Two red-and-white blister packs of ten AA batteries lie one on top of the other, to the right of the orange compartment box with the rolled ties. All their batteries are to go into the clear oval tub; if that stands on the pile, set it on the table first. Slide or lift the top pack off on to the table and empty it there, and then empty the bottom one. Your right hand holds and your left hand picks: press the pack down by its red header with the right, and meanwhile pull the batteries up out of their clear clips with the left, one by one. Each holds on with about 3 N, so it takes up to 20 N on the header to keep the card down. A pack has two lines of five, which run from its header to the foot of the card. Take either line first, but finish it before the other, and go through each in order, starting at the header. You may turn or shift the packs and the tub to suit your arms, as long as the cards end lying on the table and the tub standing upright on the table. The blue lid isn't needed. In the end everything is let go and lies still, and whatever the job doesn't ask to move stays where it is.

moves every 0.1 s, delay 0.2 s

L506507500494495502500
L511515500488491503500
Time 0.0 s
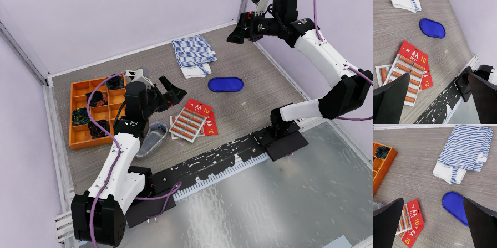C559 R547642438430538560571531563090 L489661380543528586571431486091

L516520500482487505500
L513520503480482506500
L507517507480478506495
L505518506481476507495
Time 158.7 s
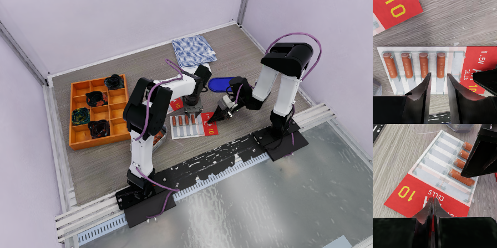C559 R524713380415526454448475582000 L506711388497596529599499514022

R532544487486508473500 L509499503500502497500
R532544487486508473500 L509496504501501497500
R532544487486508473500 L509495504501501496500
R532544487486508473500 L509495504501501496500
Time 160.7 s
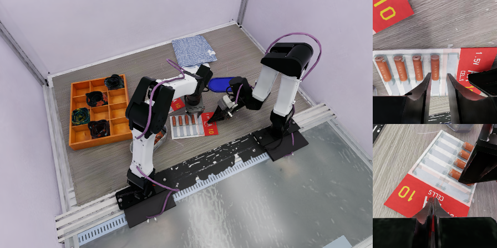C559 R524713380415526454448475581000 L509712389499596527599498512022

R532544487486508473500 L496517496496500502500
R532544487486508473500 L496512498497500502500
R532544487486508473500 L497508498498499501484
R532544487486508473500 L497507498498499501484
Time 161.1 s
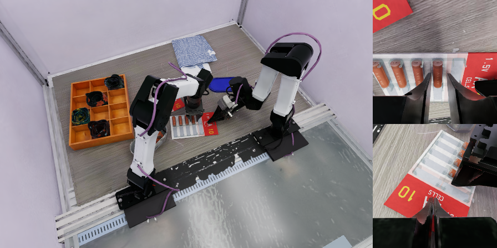C559 R524713380415526454448475581000 L508716388497597523599501512022

R532544487486508473500 L496507498498499502489
R532544487486508473500 L497507498498499501494
R532544487486508473500 L497507498499499501494
R532544487486508473500 L497507498499499501494
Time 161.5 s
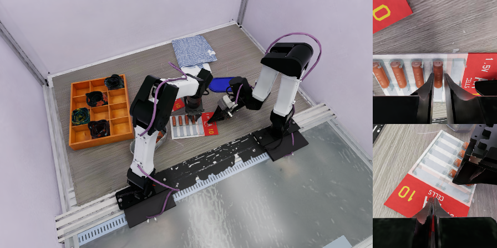C559 R524713380415526454448475581000 L508716388496597523599501512013

R532544487486508473500 L499498501500499500490
R532544487486508473500 L501489504502499499490
R532544487486508473500 L501477505504499497490
R532544487486508473500 L502466506507499495490
R532544487486508473500 L488454498510494494490
R532544487486508473500 L475443490513489493490
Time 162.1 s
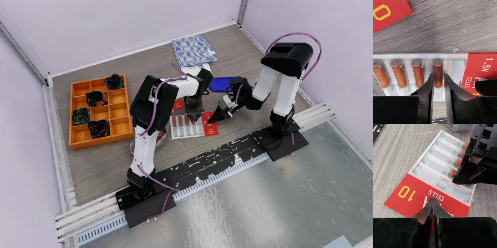C559 R524713380415526454448475581000 L508716388496597523599501512013

R531544487486508473500 L461437481514483492490
R532544487486508473500 L451442477514478492490
R532544487486508473500 L449458476510477494490
R532544487486508473500 L450472473507478497490
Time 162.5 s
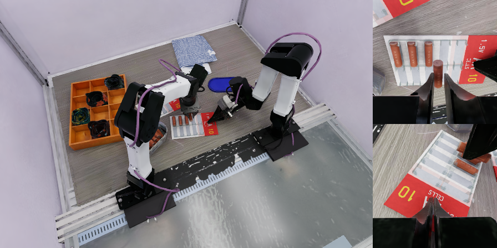C559 R524713380415526454448475581000 L501700384502593536598490520013

R532544487486508473500 L453485472502479499490
R532544487486508473500 L452493471500479500490
R532544487486508473500 L451496470499479501490
R532544487486508473500 L451499469498479501490
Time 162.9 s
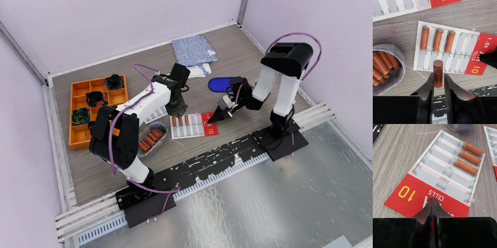C559 R524713380415526454448475581000 L489692378499591541592484536013

R532544487486508472500 L452499468498480501490
R532544487486508473500 L452500468498480501490
R532544487486508473500 L452502467498480501490
R532544487486508473500 L453502466498480501490
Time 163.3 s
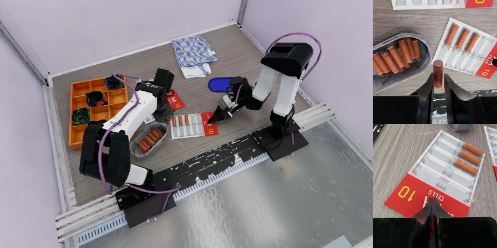C559 R524713380415526454448475581000 L476691370493591540584484552013

R532544487486508473500 L458512468494482501490
R532544487486508473500 L462522469490485501490
R532544487486508473500 L477536476484491502490
R532544487486508473500 L489546482479496501490
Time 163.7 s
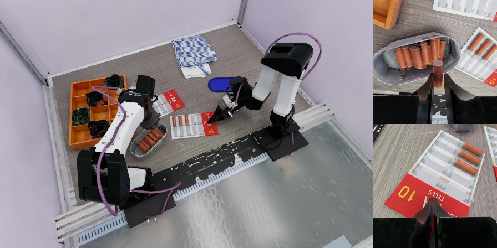C559 R524713380415526454448475581000 L462692364485592537572485567013

R531544487486508473500 L499538488481500501490
R532544487486508473500 L500527492487500501490
R531544487486508473500 L500511495495500500514
R532544487486508473500 L500501498501500500510
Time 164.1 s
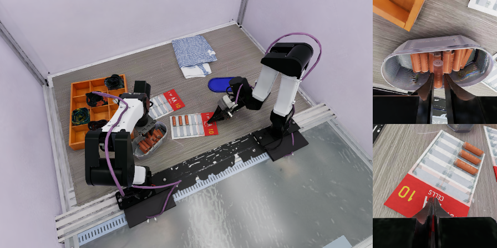C559 R524713380415526454448475581000 L460705359482597515570502572013

R531544487486508473500 L500501497501500500509
R531544487486508473500 L500501497
R532544487486508473500 L500501496
R532544487486508473500 L500501496
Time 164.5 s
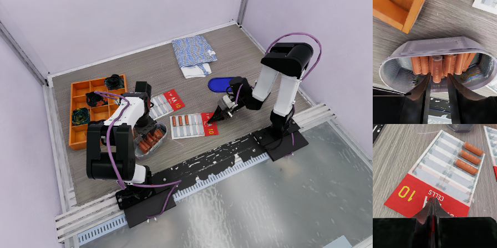C559 R524713380415526454448475581000 L460705360482597516570501572023

R532544487486509473500 L501486497507500499500
R532544487486508473500 L502470499516500499500
R531544487486508473500 L515459510519506499500
R530543488486509473500 L527457517518512499500
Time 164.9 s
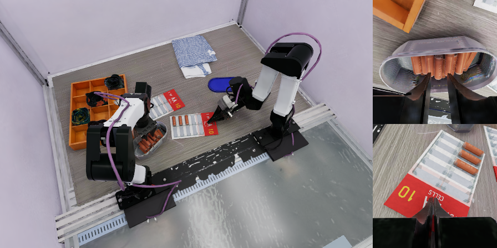C559 R524713380415526454448475581000 L460703360483596521570497572023

R532544487486508473500 L535470520511516500500
R532544487486509473500 L535476526509515500500
R531544488486509473500 L533488527504514502500
R531544487486508473500 L534494532503514502500
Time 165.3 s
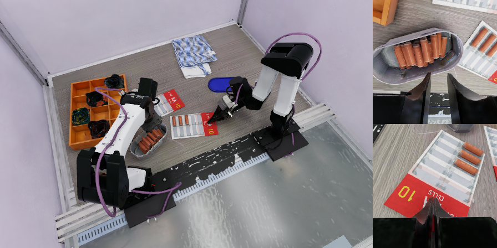C559 R524713380415526454448475581000 L470693364490592538580485558023

R530543489486509473500 L535502536501514503500
R531543489486509473500 L534508536501514504500
R532544487486509473500 L534511536501515503500
R532544487486509473500 L534511537502516503500
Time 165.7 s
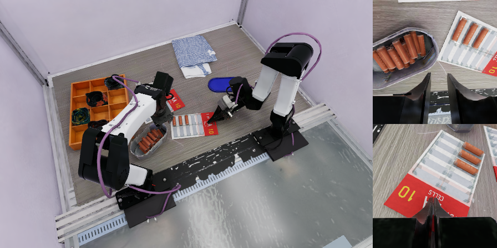C559 R524713380415526454448475581000 L480695370494593536588488545023

R531544487486508473500 L534511538502516502500
R530544489486509473500 L536512538501516502500
R530544489486509473500 L535512536501516501500
R532544488486509473500 L527507529502512500500
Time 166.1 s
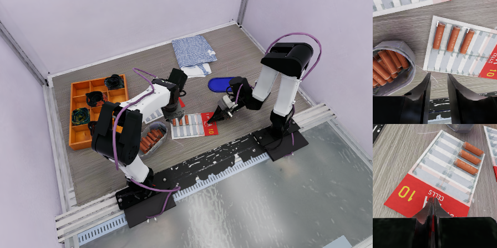C559 R524713380415526454448475581000 L490701378496594534595493531023

R531543488486509473500 L524506524502511500500
R531543488486509473500 L521503521502510500500
R531544488486508473500 L522503522501510499500
R531544488486509473500 L521505520501509499500
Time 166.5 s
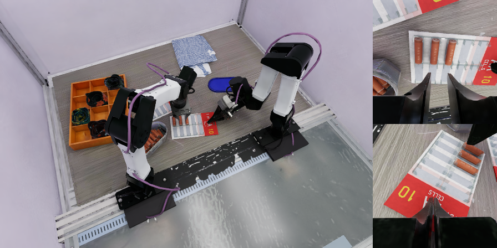C559 R524713380415526454448475581000 L496705384498595532598495520023

R531544488486509473500 L515503515501507499500
R531544487486508473500 L511503511500504500500
R531543488486509473500 L508503508
R531544488486509473500 L506504507500502500500
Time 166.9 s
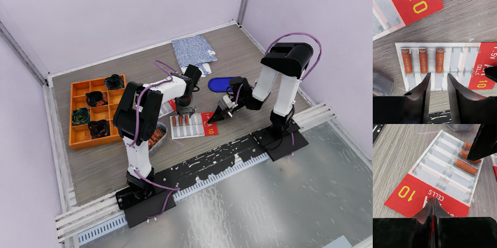C559 R524713380415526454448475581000 L500708387500595531599496514023

R532544487486509473500 L504506505499501500500
R531544488486509473500 L504507504498501500500
R531543489486509473500 L504508504
R530543489486509473500 L504505505
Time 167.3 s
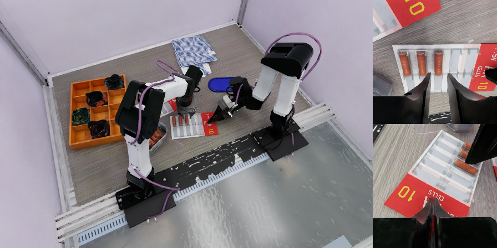C559 R524713380415526454448475581000 L500710387499596529599497513023

R531544488486509473500 L504501506
R531544487486508473500 L504499507
R531544488486509473500 L504499506
R531543489486509473500 L503499506
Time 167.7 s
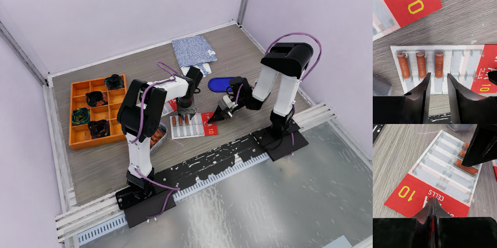C559 R524713380415526454448475581000 L500711387499596528599498513023

R531544488486509473500 L503499506
R531544488486509473500 L503498506
R531544487486508473500 L502498504
R531544488486509473500 L501499502
R531543488486509473500
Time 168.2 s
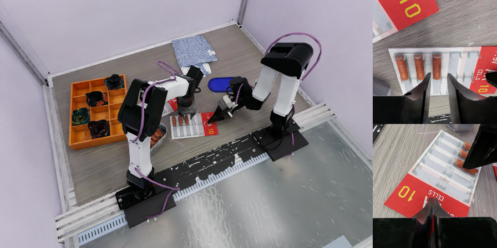C559 R524713380415526454448475581000 L501711388500596529599497512023

R531544487486509473500
R531543488486509473500
R531544489486509473500 L498507498497500502500
R530543490486509473500 L497513496495499503500
R531544488486509473500 L496518495494499504500
R531544487486508473500 L495520492494499504500
R531544487486508472500 L495515493495499503500
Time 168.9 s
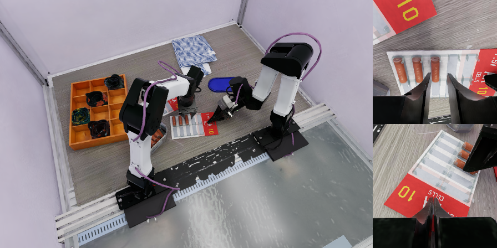C559 R524713380415526454448475581000 L501714388498596526599498512023

R531544488486509473500 L496511496497499502500
R532544488486509472500 L497507497498499502483
R532544488486509472500 L498506496498500502483
R531544489486509473500 L497506496498499502489
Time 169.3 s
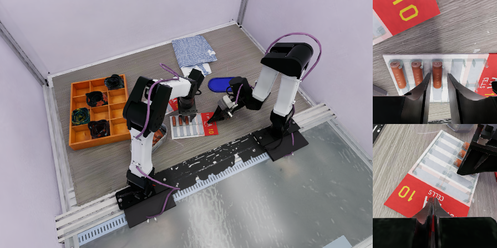C559 R524713380415526454448475581000 L501716388497597524599500512018

R532544488486509472500 L497507496498499501494
R532544488486509472500 L497507497498499501494
R531544487486509472500 L498506496498499501494
R532544488486509472500 L499498499500499500490
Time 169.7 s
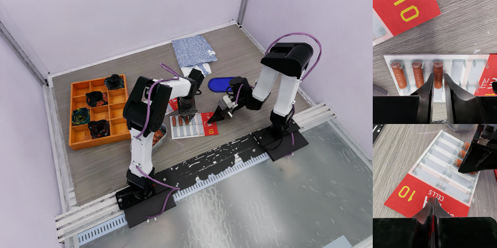C559 R524713380415526454448475581000 L501716388497597524599500512013

R532544488486509472500 L501489501502499499490
R532544489486509472500 L501477502504499497490
R532544488486509472500 L502465503507499496490
R532544488486509472500 L488451494511494494490
R531544488486509473500 L476438486514489493490
